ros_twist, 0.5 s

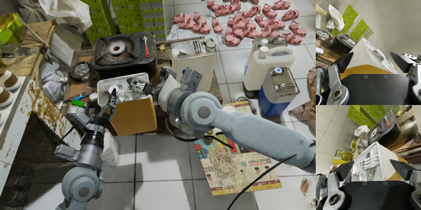R 598 113 587, 65 61 -46, 7 -65 -76, 101. L 573 219 584, 99 -14 4, -13 -69 72, 101. Camera 150 -8 1166, 53 8 -84, 1 -100 -9

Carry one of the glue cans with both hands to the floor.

right_twist: {linear: {x: -0.024, y: 0.009, z: -0.054}, angular: {x: 0.00, y: 0.01, z: 0.12}}
right_gripper: {position: 0.101}
left_twist: {linear: {x: -0.027, y: 0.005, z: -0.059}, angular: {x: 0.00, y: 0.01, z: 0.14}}
left_gripper: {position: 0.101}
